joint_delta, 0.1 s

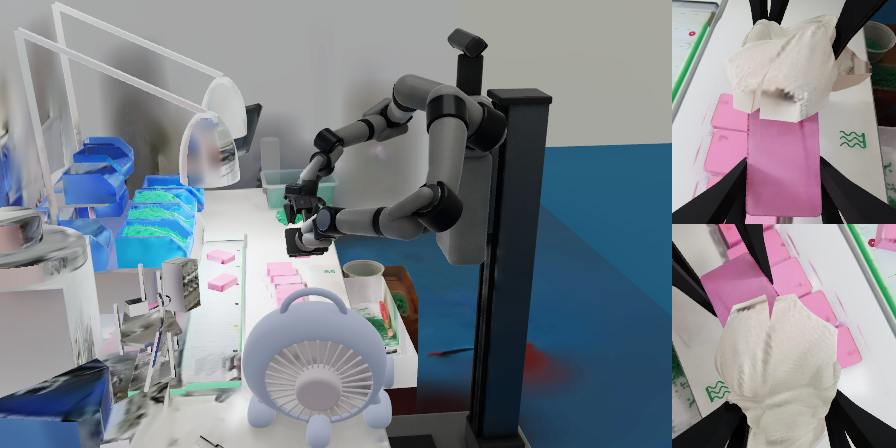R joints -14 67 -30 -139 26 51 -31, 388 -110 98, 22 49 -84, 92 -40 1, 45. L joints -29 50 -57 -115 23 16 -32, 387 -24 82, 10 -81 -58, -99 -12 0, 41. Camera 479 1801 815, -9 -93 -34, -100 10 0

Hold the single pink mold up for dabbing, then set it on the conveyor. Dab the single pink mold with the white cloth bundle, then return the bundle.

R504493497508496490494496 L499500500497500499500486
